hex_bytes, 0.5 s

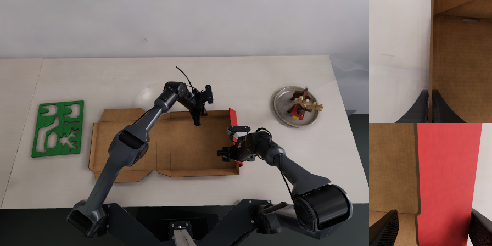R 192 894 212, -14 99 1, 99 14 4, 69. L 87 919 412, 53 85 -4, 5 -8 -100, 3. Camera 956, 0 93 37, 100 0 0

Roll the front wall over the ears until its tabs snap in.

7FE806793BC38857D53EE800800800800800800FFF
